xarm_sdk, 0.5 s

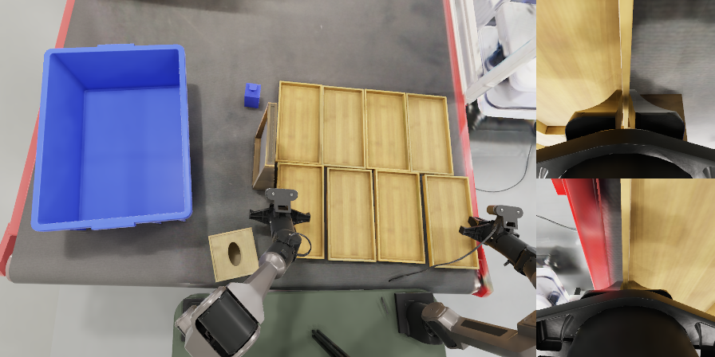R 269 -490 40, 50 -2 -87, 4 100 -1, 5. L 314 101 36, 59 -1 -81, 4 100 2, 5. Camera 149 205 952, 25 -8 -96, 0 -100 8
right.set_servo_cartesian([269.5, -490.0, 39.7, -179.7, 30.1, 178.0])
right.set_gripper_position(53)
left.set_servo_cartesian([314.1, 101.1, 35.6, 178.7, 36.1, 176.9])
left.set_gripper_position(54)

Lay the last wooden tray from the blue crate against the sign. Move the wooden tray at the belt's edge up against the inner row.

right.set_servo_cartesian([271.5, -482.3, 25.1, -181.0, 29.3, 177.2])
right.set_gripper_position(0)
left.set_servo_cartesian([314.2, 105.2, 24.3, 178.7, 35.6, 176.5])
left.set_gripper_position(0)
